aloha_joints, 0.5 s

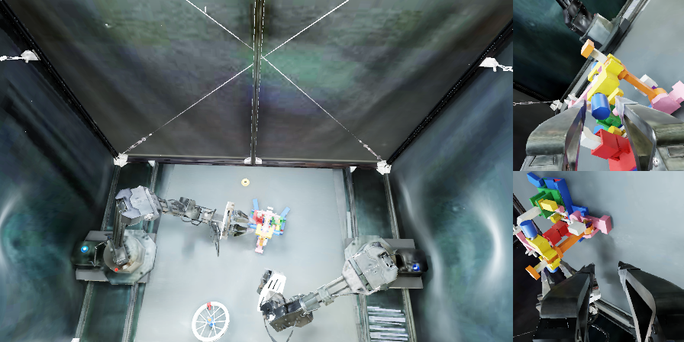R joints 28 24 3 -40 84 -120, -60 -53 121, 69 8 -72, -70 35 -62, 21. L joints 31 24 42 46 -71 35, 107 -2 123, -22 -97 -6, -61 18 -77, 30. Camera -202 5 1269, 43 -2 -90, 2 -100 3
[0.533, 0.419, 0.734, 0.803, -1.239, 0.606, 0.50, 0.484, 0.418, 0.048, -0.702, 1.464, -2.096, 0.36]

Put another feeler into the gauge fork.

[0.534, 0.434, 0.705, 0.815, -1.261, 0.083, 0.50, 0.484, 0.418, 0.048, -0.702, 1.464, -2.096, 0.37]
